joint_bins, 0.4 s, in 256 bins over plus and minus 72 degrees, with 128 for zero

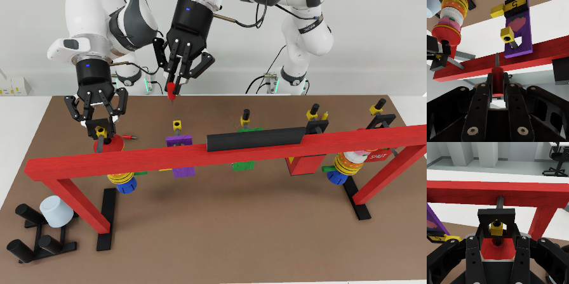R joints -18 -12 32 -127 40 180 -31, 666 -277 397, 88 18 -43, 19 -98 -3, 47. L joints -61 25 23 -56 0 124 -18, 633 -106 497, 63 -32 -71, 40 92 -6, 16. Camera 1047 -42 876, -58 3 -81, 3 100 2

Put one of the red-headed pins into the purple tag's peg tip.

128 128 128 128 128 128 128 19 125 123 129 114 130 137 127 0
